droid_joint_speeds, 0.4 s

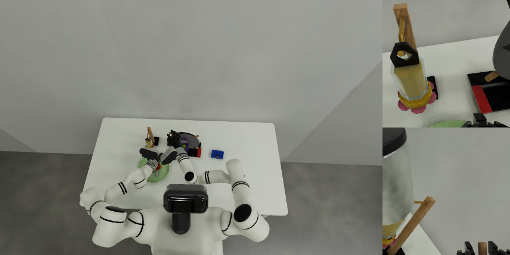R joints 61 113 -159 -78 151 -63 -112, 494 76 218, 89 37 -27, 45 -66 60, 27. L joints -22 -97 138 94 -1 -43 -58, 427 143 78, 67 -22 -71, -31 -95 0, 0. Camera -86 -41 1330, 49 0 -87, -2 -100 -1

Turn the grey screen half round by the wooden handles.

[-0.14, -0.07, -0.09, -0.45, -0.03, -0.33, -0.11, 0.51, 0.10, 0.53, -0.06, 0.30, -0.34, 0.16, 0.06, 1.00]
